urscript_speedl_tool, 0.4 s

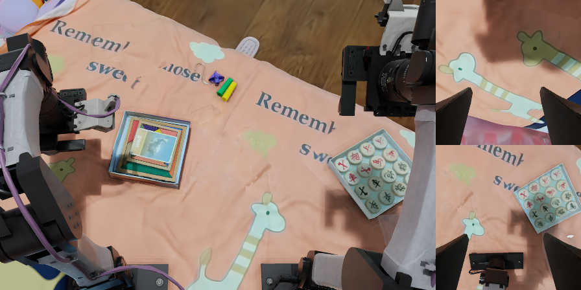R 260 554 272, 1 89 46, 100 -1 -1, 87. L -335 748 291, 0 100 -2, 10 -2 -99, 79. Camera 879, 2 94 34, 100 -2 0

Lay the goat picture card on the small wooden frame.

speedl(in_tool([0.000, 0.000, 0.000, 0.00, 0.00, 0.00]), a=5) # right
rq_move(0) # right
speedl(in_tool([-0.016, 0.000, -0.004, 0.00, 0.01, -0.04]), a=5) # left
rq_move(25) # left
